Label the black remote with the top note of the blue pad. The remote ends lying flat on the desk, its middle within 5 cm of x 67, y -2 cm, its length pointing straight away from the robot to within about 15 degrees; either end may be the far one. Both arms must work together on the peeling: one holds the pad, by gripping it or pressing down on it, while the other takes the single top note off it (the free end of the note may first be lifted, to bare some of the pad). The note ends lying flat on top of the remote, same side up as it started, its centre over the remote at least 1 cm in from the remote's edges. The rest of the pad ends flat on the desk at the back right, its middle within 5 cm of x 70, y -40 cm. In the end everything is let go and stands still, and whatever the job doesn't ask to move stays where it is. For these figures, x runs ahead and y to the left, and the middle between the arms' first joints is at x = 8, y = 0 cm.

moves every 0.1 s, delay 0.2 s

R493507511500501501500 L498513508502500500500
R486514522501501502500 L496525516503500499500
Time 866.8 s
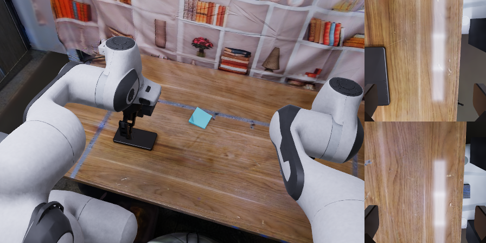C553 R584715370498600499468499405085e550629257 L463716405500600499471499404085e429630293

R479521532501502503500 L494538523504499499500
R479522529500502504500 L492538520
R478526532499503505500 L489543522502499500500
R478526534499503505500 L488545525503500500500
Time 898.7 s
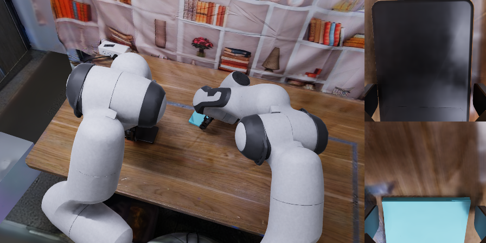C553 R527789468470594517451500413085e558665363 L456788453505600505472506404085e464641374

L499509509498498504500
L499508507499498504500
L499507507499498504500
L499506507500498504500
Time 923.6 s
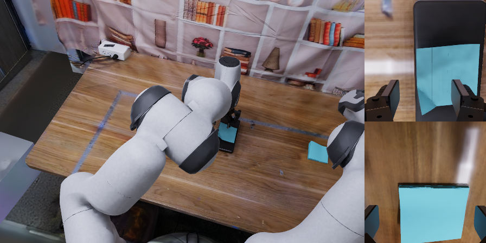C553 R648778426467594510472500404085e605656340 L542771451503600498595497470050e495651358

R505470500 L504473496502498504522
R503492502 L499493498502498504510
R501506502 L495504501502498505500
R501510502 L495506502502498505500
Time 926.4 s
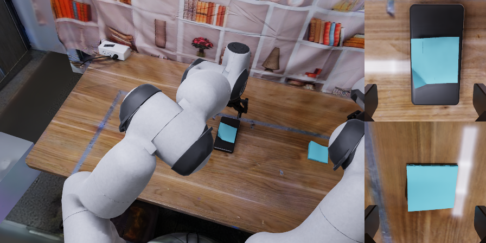C553 R650763425467594510471500404085e602650336 L544756450500600500596500471085e491645354

done
